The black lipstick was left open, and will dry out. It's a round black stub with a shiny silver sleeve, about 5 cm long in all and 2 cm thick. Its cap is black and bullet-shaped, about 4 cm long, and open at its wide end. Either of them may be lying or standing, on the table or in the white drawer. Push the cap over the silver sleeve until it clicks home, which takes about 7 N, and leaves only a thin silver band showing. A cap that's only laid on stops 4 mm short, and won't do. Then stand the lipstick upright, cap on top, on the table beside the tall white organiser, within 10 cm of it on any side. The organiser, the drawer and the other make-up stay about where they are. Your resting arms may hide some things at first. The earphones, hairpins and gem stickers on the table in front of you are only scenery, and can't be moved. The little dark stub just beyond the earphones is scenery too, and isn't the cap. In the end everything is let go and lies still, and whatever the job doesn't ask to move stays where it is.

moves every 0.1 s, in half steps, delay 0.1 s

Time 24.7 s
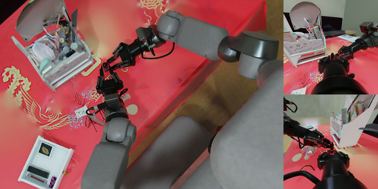C578 R467835351423553465459500591018e578739329 L468825355479545587597500524028e465743215

L499498499501500499505
hold
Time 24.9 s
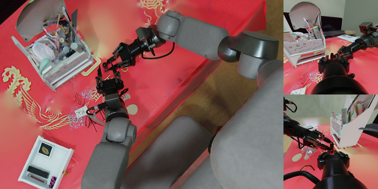C578 R467835351423553465459500591018e578739329 L469825355479545587597499524039e465743215

L496502499
hold
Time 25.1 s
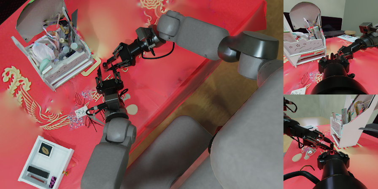C578 R467835351423553465459500591018e578739329 L468825355479544587597499524039e465743215

R500500500500500500523 L501496493
R500500500500500500523 L505490486
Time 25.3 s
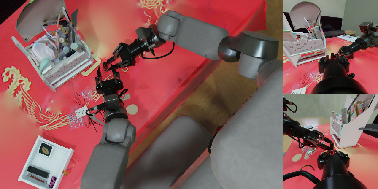C578 R467835351423553465459500591019e578739329 L468825355479544587597499524039e464743215

R500500500500500500519 L508484466
R499498499500500500505 L513478452
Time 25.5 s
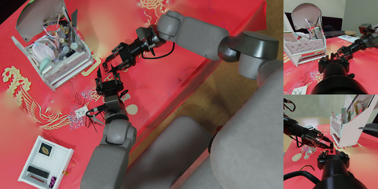C578 R468835351423553466460500591037e578739329 L468824353479544587597499525039e464742213

R507488504 L518474446
R516476507 L521470449
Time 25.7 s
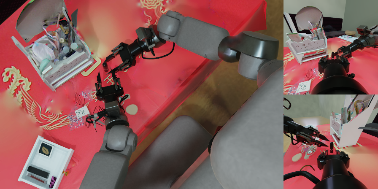C578 R468835351423553466460500592039e579739329 L469822347478544587597499525039e462741208

R537450519 L520464453
R549430521 L517460456
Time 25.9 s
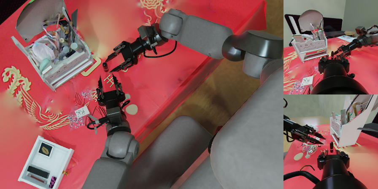C578 R471833352423554466460501592039e584738330 L470818342478544587597499525039e460740202

R554420524 L515452464
R551420521 L513446471e492488456
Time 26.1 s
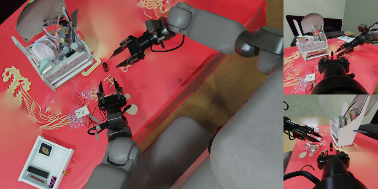C578 R477826355423554466460501592039e593736331 L472814338478545587597499525039e458739198

R543432516 L512450478e496492463
R534444513 L508458483
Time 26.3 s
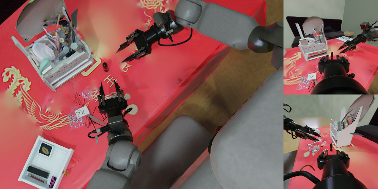C578 R482819358423554466460500592039e600733333 L473810335479545587597499524039e457737194

R521462504 L504472490
R514476502 L503482494
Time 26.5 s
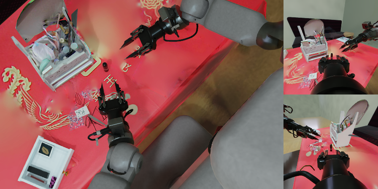C578 R486814359423554466460500592039e605730334 L473806333479545587597499524039e457736191

R504486498 L501492499
R500492500
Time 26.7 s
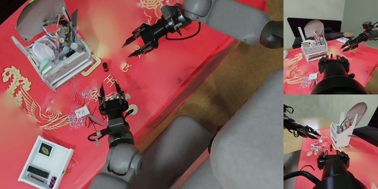C578 R487813359423554466460500592039e606729334 L474804333479544587597499524039e456736191

R499496499
hold
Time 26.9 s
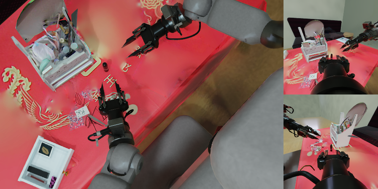C578 R487812359423554466460500592039e607729334 L474804333479544587597499524039e456736191

R500496500
R500496500
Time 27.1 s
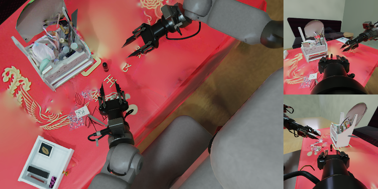C578 R487812359423554466460500591039e607729334 L474804333479544587597499524039e456736191

hold
hold
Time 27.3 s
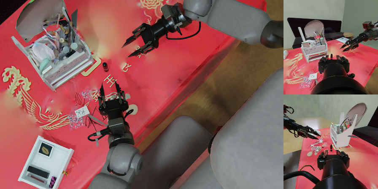C578 R487812359423553466460500592039e607729334 L474804333479544587597499524039e456736191

hold
hold
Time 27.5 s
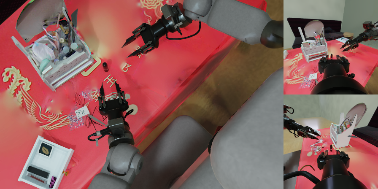C578 R487812359423553466460500591039e607729334 L474804333479544587597499524039e456736191

hold
hold
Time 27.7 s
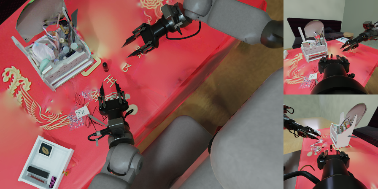C578 R487812359423553466460500591039e607729334 L474804333479544587597499524039e456736191

hold
hold
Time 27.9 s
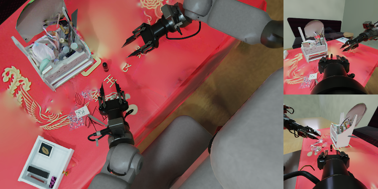C578 R487812359423553466460500591039e607729334 L474804333479544587597499524039e456736191

done
